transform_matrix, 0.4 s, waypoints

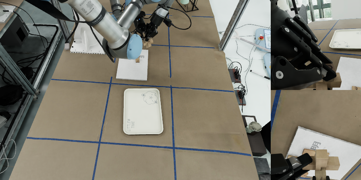R 419 -122 155, -43 -35 -83, 40 -90 17, 20. L 421 -95 117, 41 -80 -43, -91 -38 -15, 20. Camera 409 -1138 998, -4 57 -82, 100 6 0
right matrix: 0.811 0.396 -0.431 0.419 0.255 -0.902 -0.348 -0.122 -0.526 0.173 -0.833 0.155; gripper: 0.020
left matrix: 0.046 -0.911 0.410 0.421 -0.454 -0.385 -0.804 -0.095 0.890 -0.149 -0.431 0.117; gripper: 0.020

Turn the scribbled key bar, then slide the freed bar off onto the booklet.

right matrix: 0.813 0.388 -0.435 0.416 0.247 -0.905 -0.346 -0.119 -0.528 0.174 -0.831 0.171; gripper: 0.000
left matrix: 0.046 -0.911 0.409 0.420 -0.455 -0.384 -0.804 -0.095 0.889 -0.149 -0.432 0.116; gripper: 0.000
